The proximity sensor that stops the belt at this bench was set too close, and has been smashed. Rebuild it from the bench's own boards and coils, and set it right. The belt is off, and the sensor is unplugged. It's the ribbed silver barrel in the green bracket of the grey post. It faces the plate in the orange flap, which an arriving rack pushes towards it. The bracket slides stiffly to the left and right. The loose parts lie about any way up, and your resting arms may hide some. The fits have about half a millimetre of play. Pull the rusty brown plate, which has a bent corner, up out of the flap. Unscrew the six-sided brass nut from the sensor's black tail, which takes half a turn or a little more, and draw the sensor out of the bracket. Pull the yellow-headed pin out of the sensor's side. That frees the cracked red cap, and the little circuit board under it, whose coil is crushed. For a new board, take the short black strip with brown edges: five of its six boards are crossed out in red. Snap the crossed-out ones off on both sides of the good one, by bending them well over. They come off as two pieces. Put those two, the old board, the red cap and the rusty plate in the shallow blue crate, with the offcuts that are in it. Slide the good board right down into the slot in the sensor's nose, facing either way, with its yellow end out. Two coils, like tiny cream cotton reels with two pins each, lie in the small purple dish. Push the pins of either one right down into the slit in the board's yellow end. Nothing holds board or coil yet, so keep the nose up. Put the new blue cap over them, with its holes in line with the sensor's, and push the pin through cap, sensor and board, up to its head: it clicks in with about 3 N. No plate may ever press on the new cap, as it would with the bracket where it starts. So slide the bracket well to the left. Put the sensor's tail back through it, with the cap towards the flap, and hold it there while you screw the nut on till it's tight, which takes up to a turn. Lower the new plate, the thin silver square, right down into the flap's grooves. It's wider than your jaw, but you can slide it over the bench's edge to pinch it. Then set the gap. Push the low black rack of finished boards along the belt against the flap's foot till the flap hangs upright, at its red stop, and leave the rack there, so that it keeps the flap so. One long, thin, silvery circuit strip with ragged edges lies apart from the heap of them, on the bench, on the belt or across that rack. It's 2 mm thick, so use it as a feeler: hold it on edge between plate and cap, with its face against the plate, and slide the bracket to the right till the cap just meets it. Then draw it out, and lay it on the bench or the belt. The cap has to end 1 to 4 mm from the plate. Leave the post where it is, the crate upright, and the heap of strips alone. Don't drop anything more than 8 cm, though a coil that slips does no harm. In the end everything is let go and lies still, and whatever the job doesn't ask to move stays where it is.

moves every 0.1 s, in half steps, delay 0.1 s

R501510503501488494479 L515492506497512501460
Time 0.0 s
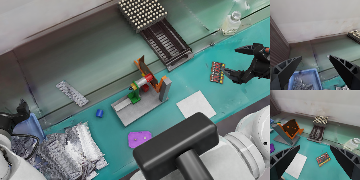C569 R587711359438560551564500577089e640640256 L402709323482557580597499523090e469703226

R502520505505478487479 L531484510495526504460
R503536511508462477488 L549472518492544507460
R505548512508450473500 L564466521488556509467
R506554515507446470500 L565462522489560512479
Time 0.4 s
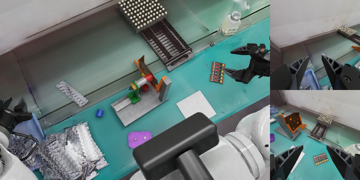C569 R587717361436566539541487590069e642639266 L413704326504561579600502494032e458699223

R507554513508446468500 L567462523489562512492
R505554512508446468500 L572466526490560515500e395442504
R504554514507446470500 L574470527494560519500e404438513
R504552514507446470500 L580484526495560525500
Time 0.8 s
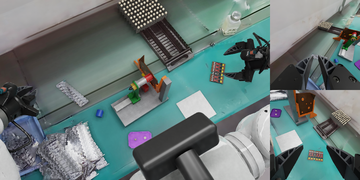C569 R589726363440577521505477597069e643638282 L427699331528567569589508456024e442691224

R507552513510446469500 L584488530498558524500
R505552512510446469500 L592494532503556527500
R504554514507446470500 L593500535506554531500e459460541
R503552515507446470500 L600504534506554531500e459454546
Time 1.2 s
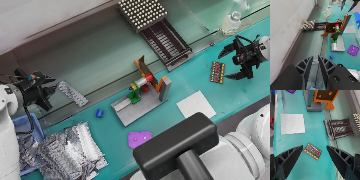C569 R590738366456589505457474586069e640637300 L448698337542574553557524421024e432683233

R506552515510446469500 L595504532506554535500
R505552512509446471500 L596502533507554533500
R505552512507446470500 L602502535505556532500
R504552514508446468500 L601504537502556533500e496452598
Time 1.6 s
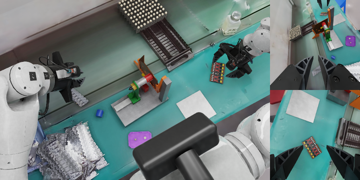C569 R592749369477597498422482560069e634637313 L468700343541583539515536408024e428676247

R502552513508444468500 L601504537502554533500e500444603
R502544508506454476500 L593510535502554533500
R502534505506464481500 L595518534502556533500
R505524503503476486500 L595526534498556533500e543448604
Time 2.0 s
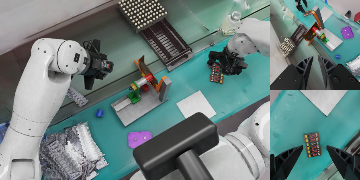C569 R593757372496600500405496530069e628638323 L487704350533591525471535411024e432668266

R499518502500484491500 L592532532498554533500e553440602
R502510501500492496500 L586536534498554533500
R501504498 L586542531496556532500
L576536524496546528500
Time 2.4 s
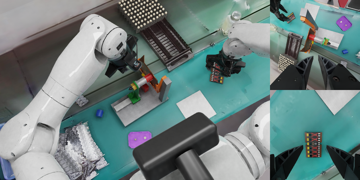C569 R593759373500600500403500524069e625638326 L504712356518598512432521430024e444659284

L562528520497536521500e569450556
L541520516498524515500e547452539
L523510513499516513500
L511504506501508507500
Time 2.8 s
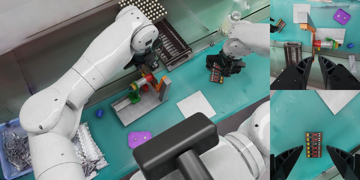C569 R593759373500600500403500523069e625638326 L513717359509599507418511444024e455653293

L506502501
hold
hold
L504516505
L508530507
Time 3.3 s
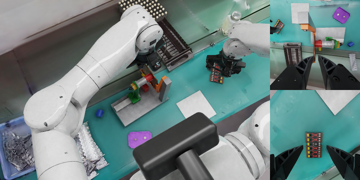C569 R593759372500600500403500523069e625638326 L514718359508599508417511445024e458652294

L510532503498502499500
L508528502e502478508
L504522502e498470508
L493514505
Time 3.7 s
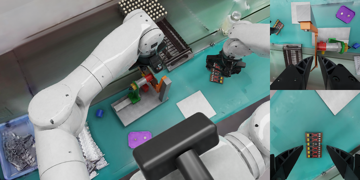C569 R593759372500600500403500523069e625638326 L516724360509599507417511446024e459652295

L499512502
L503512499
L502512501e500482504
L502514501e502478505
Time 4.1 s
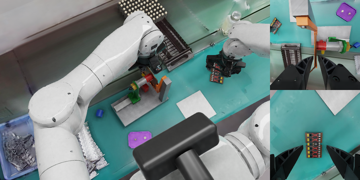C569 R593759372500600500403500523069e625638326 L517727360509599507417511446024e460650296

L495508504
L499506502
L502502501500500500475
L501502498500502500475
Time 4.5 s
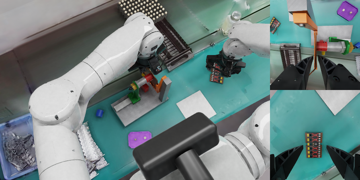C569 R593759372500600500403500523069e625638326 L516728360508599507417511446011e460648296

L501500498500502500488
hold
hold
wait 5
L498476499
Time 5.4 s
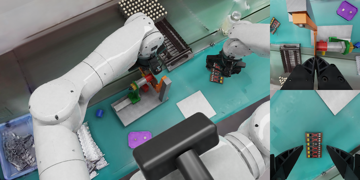C569 R593759372500600500403500523069e625638326 L516728360508599507416511447003e460647296

L496452498
L495436497
L495436497
L494436499e483444502
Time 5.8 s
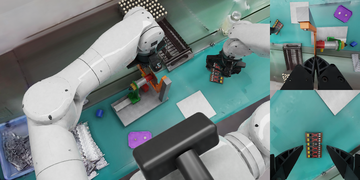C569 R593759372500600500403500523069e625638326 L515718359508599507416511447003e458642296

L494436499e486436501
L492428502
L492426502
L495428504
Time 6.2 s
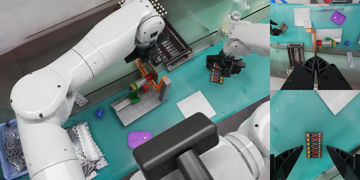C569 R593759372500600500403500523069e625638326 L515705358508599506416511447003e456632297

L495434504e497440496
L497450505e500438496
L488462509
L493482505
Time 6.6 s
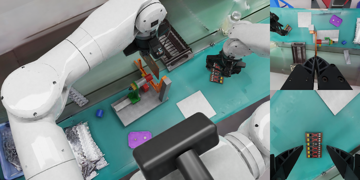C569 R593759372500600500403500523069e625638326 L514695359509599507416511447003e455625296

L496492503
hold
hold
hold
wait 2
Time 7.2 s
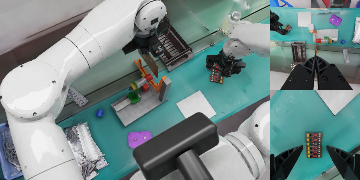C569 R593759372500600500403500523069e625638326 L514694359508599507416511447003e455623296

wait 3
L478492490500500504497
L454486479498500508497
L417474464495502513497
L394466453492502518497e450442463
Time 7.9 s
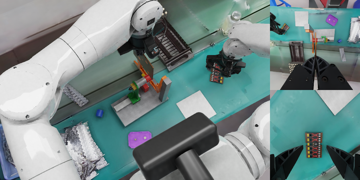C569 R593759372500600500403500523069e625638326 L506691354503600505415505448003e450619293

L378468451491502520497e447436455
L373470453492502523497
L373486448492502523497
L377498446491504520497
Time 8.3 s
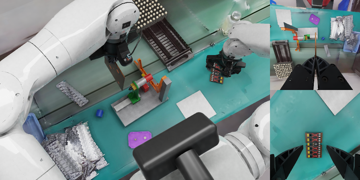C569 R593759372500600500403500523069e625638326 L482686344488599498414489450003e440611285

L377510446491504520497
L377516446491502520497e462470449
L377522446491502520497e465474451
L374520447491502520497
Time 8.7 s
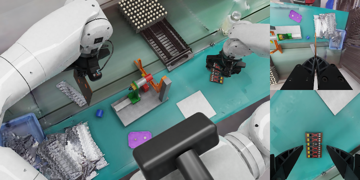C569 R593759372500600500403500523069e625638326 L458689333474596492415474454003e432607275

L378522444489502519497
L381524443489502519497
L384536445488502521497e476496464
L387546444488502521497e483498472
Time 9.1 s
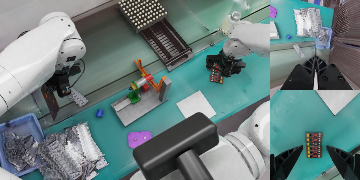C569 R593759372500600500403500523069e625638326 L434695323461591486419459458003e425607267

L396566449487502520497
L407580453487502520497
L420600454486502517497
L428608456486500517497e508540532
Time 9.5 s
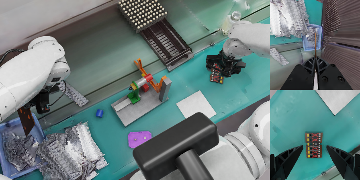C569 R593759372500600500403500523069e625638326 L415709315448583481425445463003e423612267

L430612457486500517497e517542544
L428606460486504522497
L431608460485504519497
L435614457484504516497
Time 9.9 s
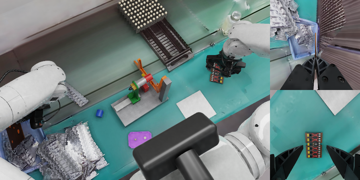C569 R593759372500600500403500523069e625638326 L400730308437574475433433469003e425622273

L459592471490502510497
L487570482494500506497e521548528
L498540495e521522523
L500524496
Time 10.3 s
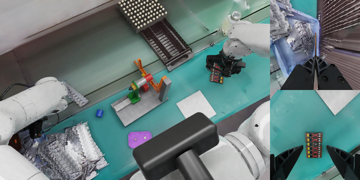C569 R593759372500600500403500523069e625638326 L395744304433569472437428472003e428633278

L499510497498502499519
L499506497498502499519
L497502496499500502514
L497500496
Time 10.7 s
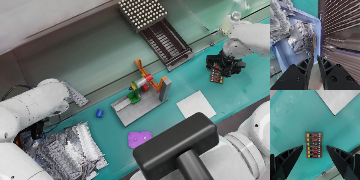C569 R593759372500600500403500523069e625638326 L395745304433569473437428472020e429634279

L499502497
L499502497
L500502496
L502516496
L505528498
